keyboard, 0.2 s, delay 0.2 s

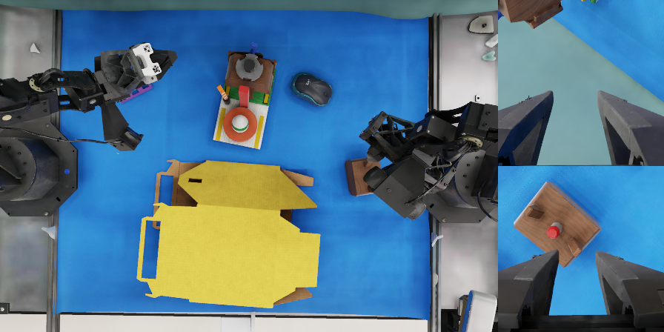R 248 581 18, -13 97 -19, -78 2 63, 27. L -152 562 204, 65 60 46, -69 73 2, 32. Camera 722, 0 100 2, 100 0 0

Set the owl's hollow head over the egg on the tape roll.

R> d4 f13 s9 i1 q2 x1 L> a18 f7 s10 i1 q3 j4
